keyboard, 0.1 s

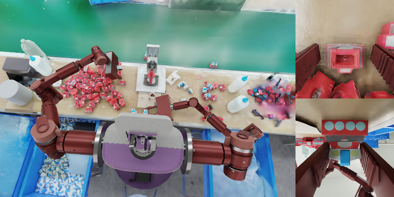R 9 1111 285, -93 36 -10, 11 0 -99, 36. L -185 1121 567, 31 95 0, 2 0 -100, 64. Camera 1148, 1 95 32, 100 -1 0

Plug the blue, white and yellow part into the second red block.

R> d1 r1 w1 z16 L> f1 x30
